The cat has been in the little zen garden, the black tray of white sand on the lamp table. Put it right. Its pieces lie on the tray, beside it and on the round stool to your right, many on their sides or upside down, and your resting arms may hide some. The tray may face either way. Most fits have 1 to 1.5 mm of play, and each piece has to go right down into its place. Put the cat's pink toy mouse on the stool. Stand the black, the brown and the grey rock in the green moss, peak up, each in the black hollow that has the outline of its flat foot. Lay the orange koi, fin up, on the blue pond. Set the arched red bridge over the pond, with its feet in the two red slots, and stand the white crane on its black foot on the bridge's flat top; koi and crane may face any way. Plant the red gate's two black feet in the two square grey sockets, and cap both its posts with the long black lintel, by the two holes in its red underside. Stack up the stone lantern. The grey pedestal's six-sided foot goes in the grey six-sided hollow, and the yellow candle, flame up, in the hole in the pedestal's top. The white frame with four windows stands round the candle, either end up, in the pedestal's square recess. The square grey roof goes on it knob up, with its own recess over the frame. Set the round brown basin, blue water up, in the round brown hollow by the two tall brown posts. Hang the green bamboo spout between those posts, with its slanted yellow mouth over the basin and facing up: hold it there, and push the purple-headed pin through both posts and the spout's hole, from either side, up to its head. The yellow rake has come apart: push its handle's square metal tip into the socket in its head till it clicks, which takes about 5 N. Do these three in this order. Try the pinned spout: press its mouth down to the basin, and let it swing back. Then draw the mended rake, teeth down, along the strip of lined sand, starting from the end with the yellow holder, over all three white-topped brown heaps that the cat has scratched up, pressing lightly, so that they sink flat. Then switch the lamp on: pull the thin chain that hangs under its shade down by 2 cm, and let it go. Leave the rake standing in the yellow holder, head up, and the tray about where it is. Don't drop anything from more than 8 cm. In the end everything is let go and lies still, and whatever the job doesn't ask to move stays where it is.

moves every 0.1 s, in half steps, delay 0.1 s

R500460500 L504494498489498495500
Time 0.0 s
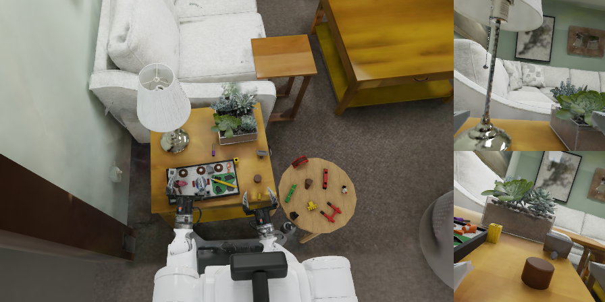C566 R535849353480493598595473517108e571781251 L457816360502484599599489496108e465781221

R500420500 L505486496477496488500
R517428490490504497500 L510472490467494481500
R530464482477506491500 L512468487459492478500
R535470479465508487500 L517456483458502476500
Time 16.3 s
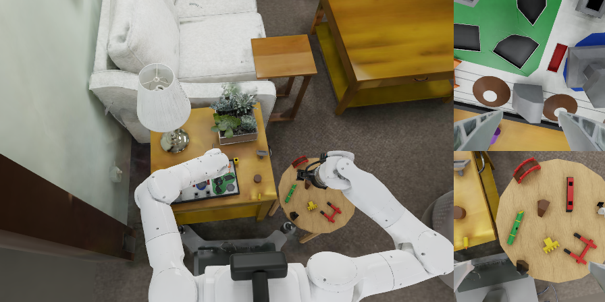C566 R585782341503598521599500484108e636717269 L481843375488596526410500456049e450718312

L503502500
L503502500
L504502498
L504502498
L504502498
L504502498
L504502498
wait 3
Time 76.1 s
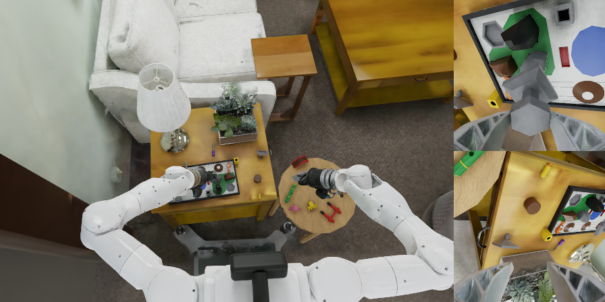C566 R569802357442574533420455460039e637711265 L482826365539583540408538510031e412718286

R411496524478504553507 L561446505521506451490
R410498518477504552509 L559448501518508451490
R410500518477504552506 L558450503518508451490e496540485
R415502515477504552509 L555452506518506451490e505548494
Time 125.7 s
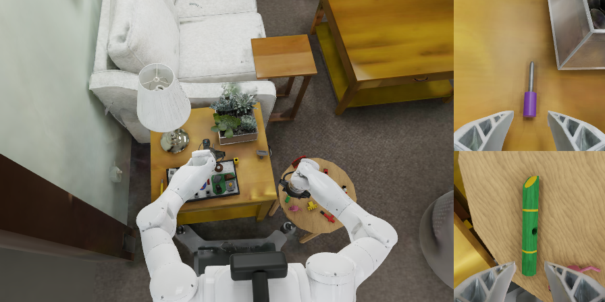C566 R573847345499600501588501452033e617749283 L482848400507584554599486508030e444755295

L502536514525504503500
L503538512513502502500
L502540511
L501524513
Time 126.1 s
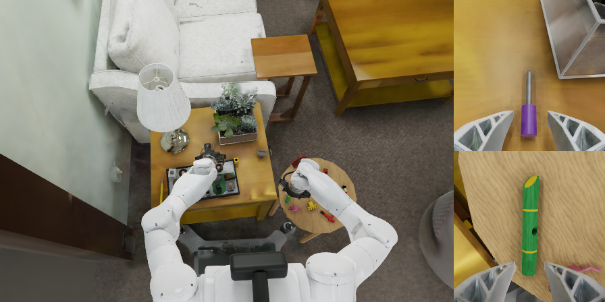C566 R573847345499600501588501452033e617749283 L483854403508576564599487504030e446758293

L499512512
L498506506
hold
L500500500500500500476
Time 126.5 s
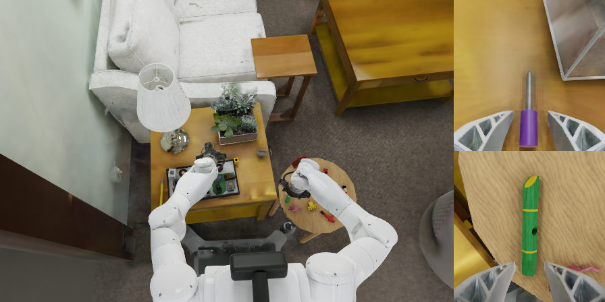C566 R573847345499600501588501452033e617749283 L483857405507576564599487504030e452759295

L500500500500500500476
L500500500500500500488
L500500500500500500494
L500500500500500500494
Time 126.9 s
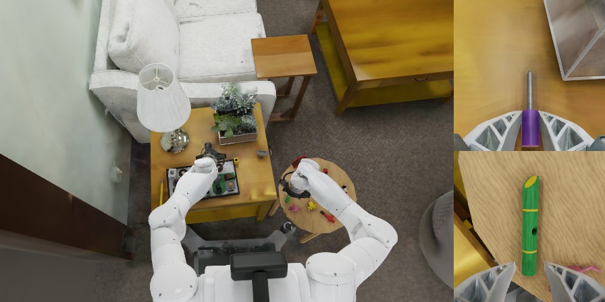C566 R573847345499600501588501452033e617749283 L483857405507576564599487505014e452759295

L500500500500500500494
L500494500
L500486500
L497480500
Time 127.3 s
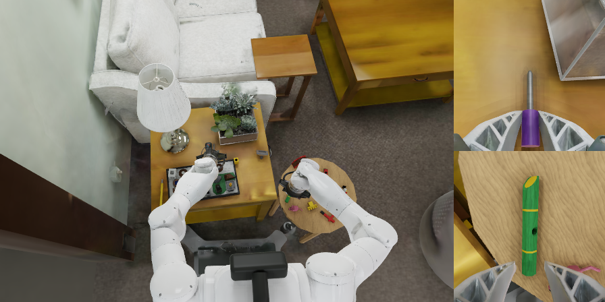C566 R573847345499600501588501452033e617749283 L484856405507576564599487504014e451758295

L493480500
L494464501
L494450501
L496440505
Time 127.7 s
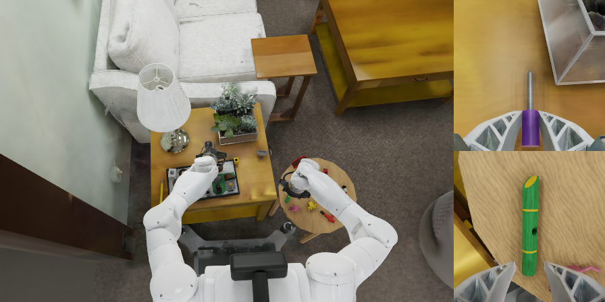C566 R573847345499600501588501452033e617749283 L484851405507577564599487504014e447757294

L498440503
L496462502
L496484502
L494500498
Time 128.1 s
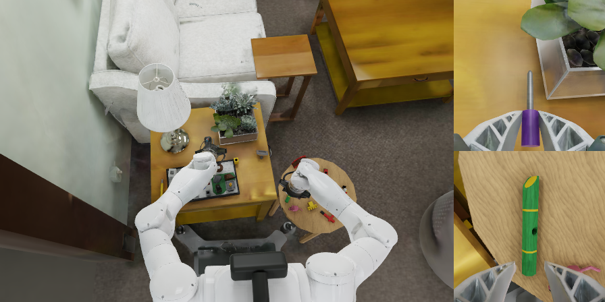C566 R573847345499600501588501452033e617749283 L484842406508576564599487504014e442755294

L496502499
L494502498
L497502498
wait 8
R500522500498502499500
R499544502
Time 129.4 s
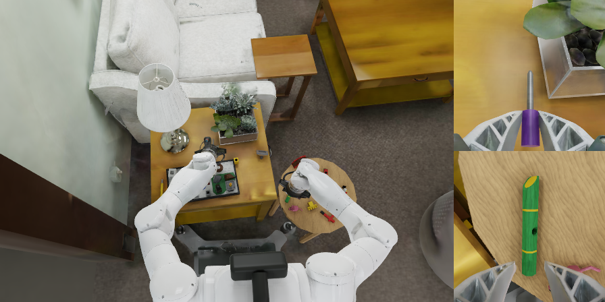C566 R573847345499600501587501451033e617750283 L483842405507576564599487504014e442755294

R496550499
R494544495
R495530496
R495520496
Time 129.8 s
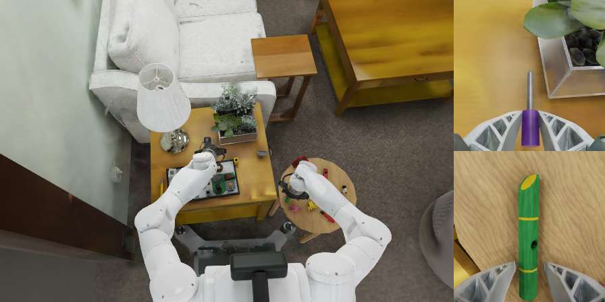C566 R574856346500600501587500451033e614752284 L483842405507576564599487504014e442755294

R496508499
R497504498
R497502498498498499475
R497502498498498499475
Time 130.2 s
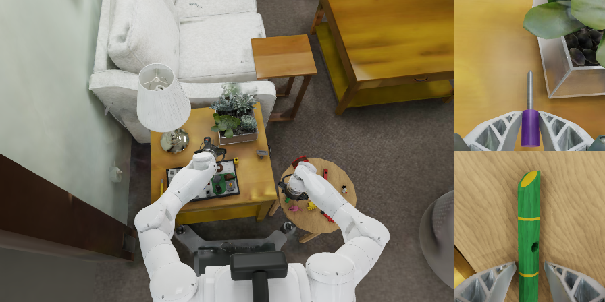C566 R574857345500600501587500451033e613753284 L483842405507576564599487504014e442755294

R496500499500500500487
R497500500500500500493
R497500500500500500493
R498500499500500500493
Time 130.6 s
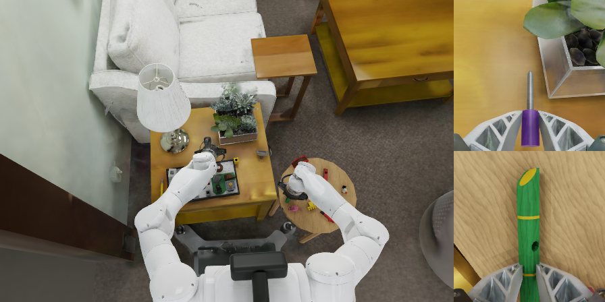C566 R573857345500600500587500451015e613753285 L483842405507576564599487504014e442755294

R497492500
R497486500
R499480502
R500478503
R502464504
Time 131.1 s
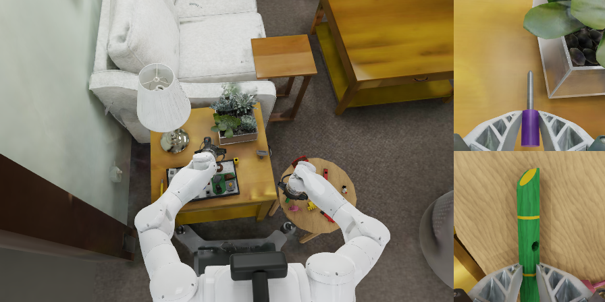C566 R573856345500600500587499451015e614753285 L483842405507576564599487504014e442755294

R502448504
R500440507
R501442506
R501464506e515474506
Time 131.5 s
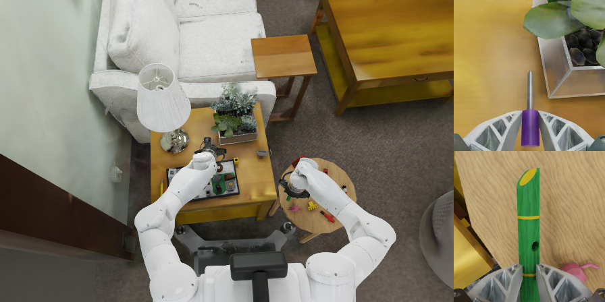C566 R573846344500600499587499451015e617749284 L483842405507576564599487504014e442755294

R504486505e510482507
R504496505
R499496504
hold
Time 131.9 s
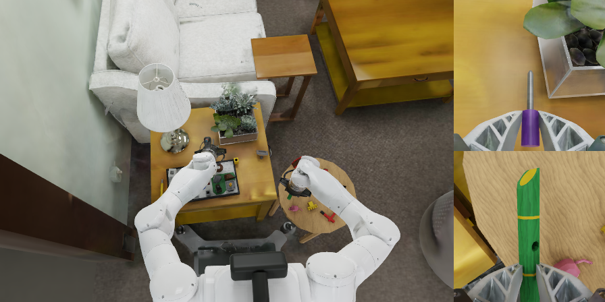C566 R573843345500600500587500451015e618747285 L483842405507576564599487504014e441755293

hold
R474498501502498501490 L480500483503514502490
R448496499503496502490 L460500463508528506490
R408494500507492508490 L424506434511540513490
R387492499509490512490 L414506417512550514490
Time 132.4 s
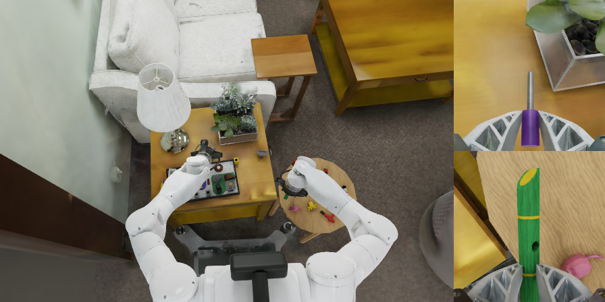C566 R569842345500600501587500451015e617747286 L480841403513574566599488494014e435754291

R371490497512484514490 L401508408512554514490
R369492496514482518490e473514517 L400508407513554512490
R368492495515478521490e475514514 L400508407515552513490
R376488501517478520490 L397508407514552515490
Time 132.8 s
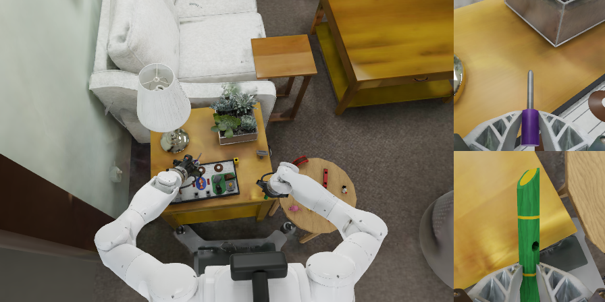C566 R543841345488599510591515462015e611752289 L462841384535568564587501451014e414744276

R370488499518476523490 L397510407514552515490
R370492491515476523490 L395508410514550515490e475484459
R371492490515476523490 L395510410512550514490
R372490493515476523490 L397508414512550514490
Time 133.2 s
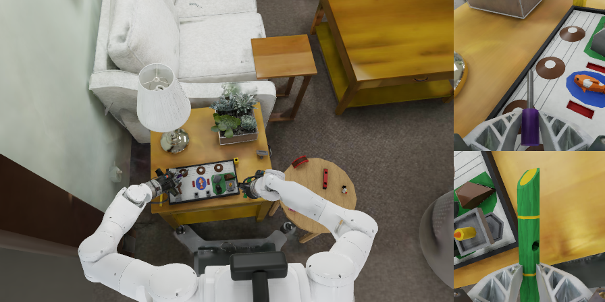C566 R519838346471594519592533480015e606756290 L444842365553565554561516422014e407739268

R373492491512474524490 L407508424514550515490
R373492494511474523490 L420508434514550515490
R372490495511476523490e441530506 L444508454512542514490
R369488496512476524490e437528508 L458504472510534510490
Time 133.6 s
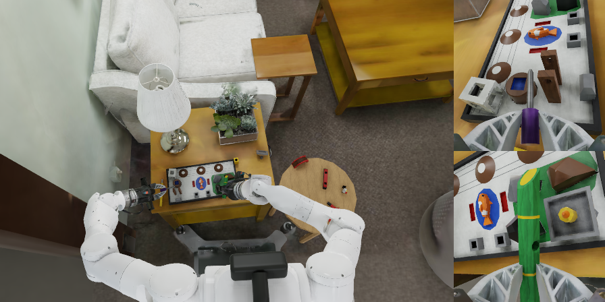C566 R494837345453586521588548500015e597760292 L427842350564566540527529408014e409740268

R368490490509474524490 L482502487505520504490
R371492490508472523490 L493504502
R372486498509476522490 L502500504
R372486498507478520490 L503500502e499504492
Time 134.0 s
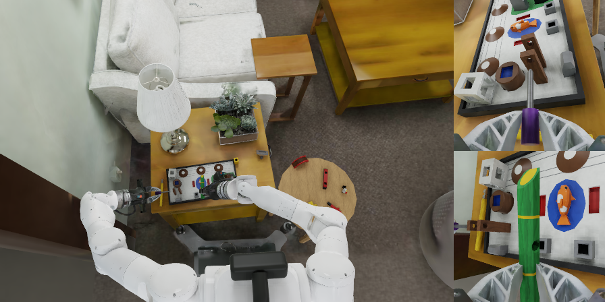C566 R469835344436575517577562518015e585763295 L423843347566567534516532407014e412744273

R382486495505482516490 L503500502e497504490
R395486498503484512490 L505500504
R415488495503488510490 L504502498e496500492
R434490499504494505490e441500499 L504502498
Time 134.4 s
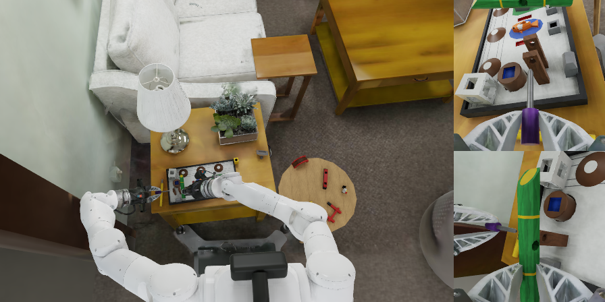C566 R449834344427567511567569529015e570763299 L423842348566566534515533407014e413745272

R462508497e460506493
R480524493
R496534495
R498530496
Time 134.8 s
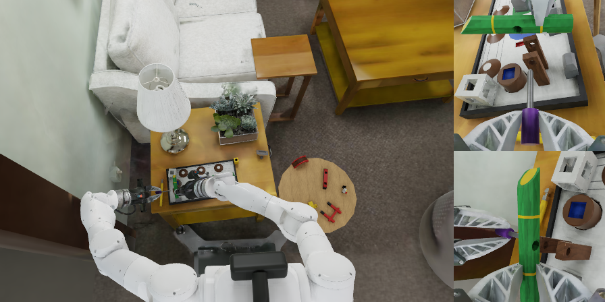C566 R442836344425566510565569531015e563763299 L423842348567566534515533407014e413745272

R497514498
R495504496
R497500498
hold
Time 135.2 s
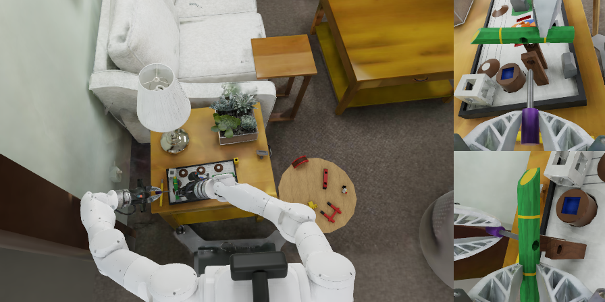C566 R442839344425566510565569531015e562763298 L423843347567566534515533407014e412745272

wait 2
R498506499 L503500500499498504490
R497510498500498503490 L504500501500496507490
R497512498 L507496498500496507490
R498514499 L508498496497498508490
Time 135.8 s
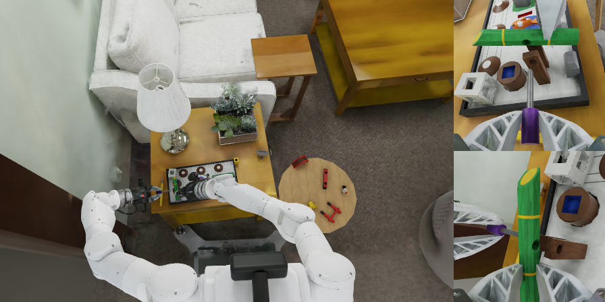C566 R442840344425565510564570532015e561764298 L424843348563569535516533407014e410742269

R498512499 L505498496
R498512499 L502496501
R498508499 L496496502
R498508499 L496496502
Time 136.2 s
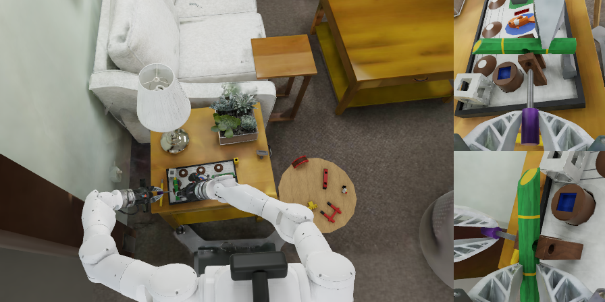C566 R442842344425565510564570532015e560764298 L425843347562571534515532406014e408740267

R498508499 L496496502
R498508499 L497498500
R498506499
R498506499
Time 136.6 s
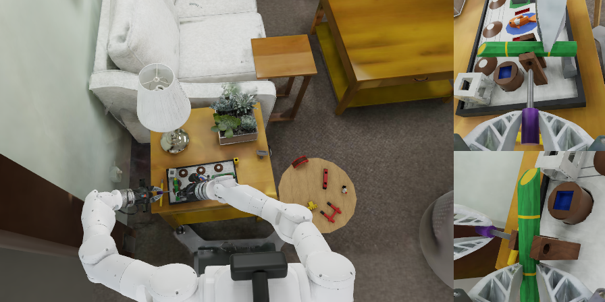C566 R442844344425565510564570532015e559764298 L425843347561571534516532406014e408740267

R498504499
hold
hold
hold
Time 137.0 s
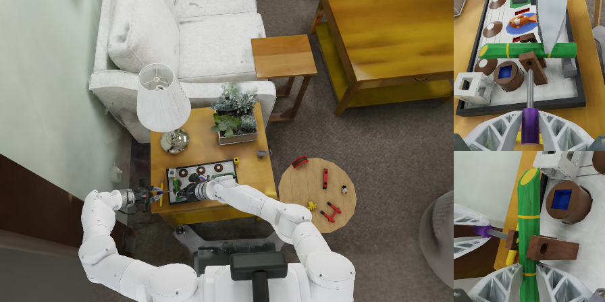C566 R442845344425565510564570532015e558764298 L425843347561571534516532407014e408740267

L502498501
L503496502499498502490
hold
hold
hold
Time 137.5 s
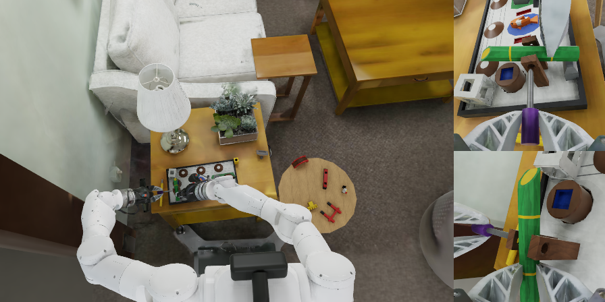C566 R442845344425565510564570532015e558764298 L425842348561571535516532407014e407739266

hold
L502502501
L504502501
L509500502501502498490
L509500502
L509502502
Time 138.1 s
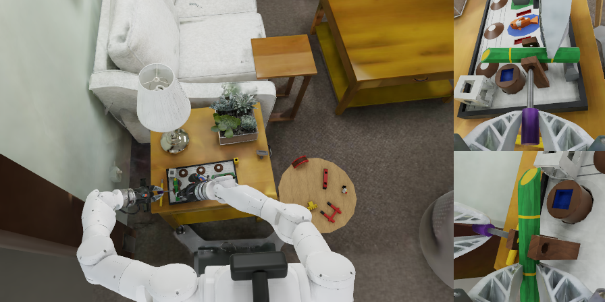C566 R442845344425565510564570532015e558764298 L426842348561571535516532407014e407739266

L512502501
L510502500
L507502500
L507502500
